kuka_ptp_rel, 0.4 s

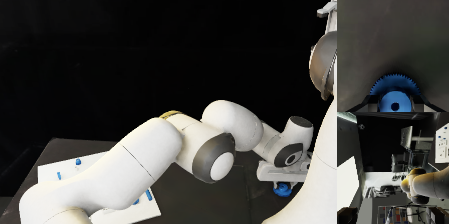R joints 7 6 -44 -95 67 32 17, 401 -310 615, -40 91 -10, 4 -10 -99, 78. L joints -50 64 -4 -65 5 129 -10, 464 -351 25, 1 1 -100, 0 -100 -1, 33. Camera -387 31 880, 84 3 -54, 4 -100 0

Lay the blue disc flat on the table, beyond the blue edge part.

L: PTP_REL {A1 0.11, A2 0.08, A3 -0.19, A4 0.12, A5 0.24, A6 -0.08, A7 -0.09}
L: GRIP(22.2)
